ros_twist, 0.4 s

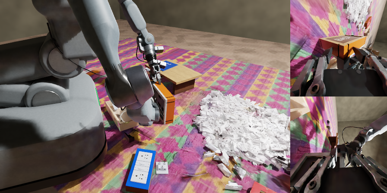R 325 134 147, 36 93 -2, -1 2 100, 28. L 394 130 140, 0 -71 -70, -1 -70 71, 64. Camera -5 -793 663, 28 81 -51, 95 -32 0

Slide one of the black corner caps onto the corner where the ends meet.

right_twist: {linear: {x: 0.032, y: 0.000, z: -0.001}, angular: {x: 0.00, y: 0.00, z: 0.00}}
right_gripper: {position: 0.000}
left_twist: {linear: {x: 0.000, y: 0.000, z: 0.000}, angular: {x: 0.00, y: 0.00, z: 0.00}}
left_gripper: {position: 0.058}
